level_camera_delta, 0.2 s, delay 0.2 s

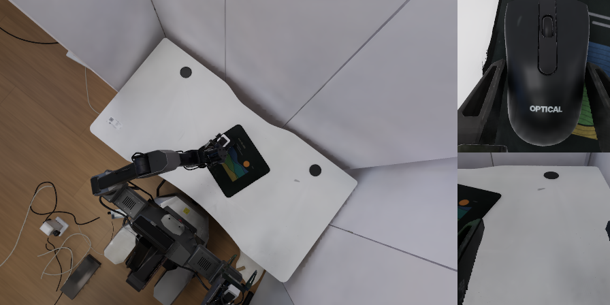R 64 1136 -324, 60 12 79, 80 0 -60, 92. L -24 1318 165, 44 79 43, 70 0 -71, 57. Camera 1369, 0 99 10, 100 0 0

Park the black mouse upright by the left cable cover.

L471499570500496499459
